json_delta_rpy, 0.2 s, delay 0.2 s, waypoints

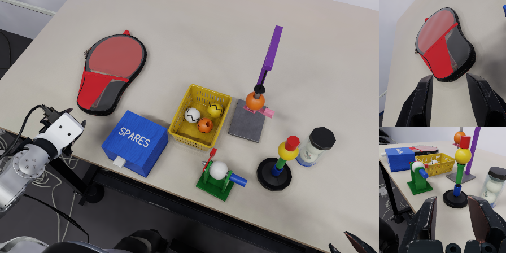R 249 -261 144, 54 84 -11, 84 -53 8, 32. L 269 321 101, 91 16 -39, -13 -78 -61, 34. Camera 74 -59 687, 43 21 -88, 44 -90 0

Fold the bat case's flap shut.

{"done": true}
